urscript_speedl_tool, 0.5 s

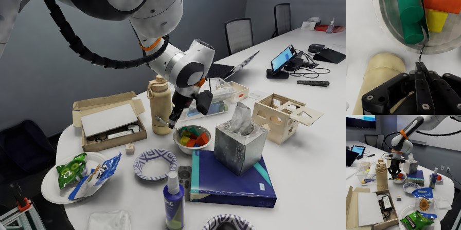R -22 470 671, -33 94 9, -33 -2 -94, 2. Camera 552, -2 53 85, 100 4 0

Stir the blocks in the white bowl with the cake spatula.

speedl(in_tool([0.000, 0.000, 0.001, 0.00, 0.00, 0.01]), a=5)
rq_move(255)
